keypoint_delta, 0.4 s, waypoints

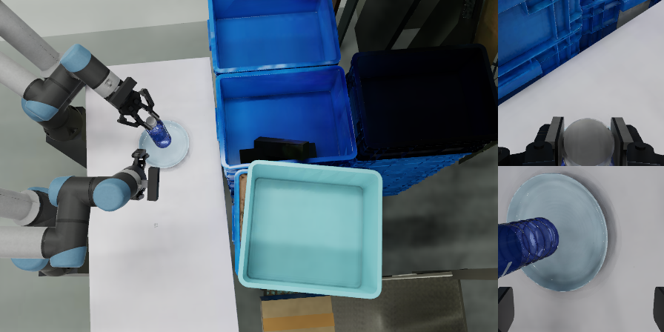R -322 1222 316, 4 89 45, -9 45 -89, 85. L -310 1208 472, 59 71 -38, -54 0 -84, 29. Camera 1435, 0 97 26, 100 0 0

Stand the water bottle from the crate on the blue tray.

R500500500 L498505500515500524484500476
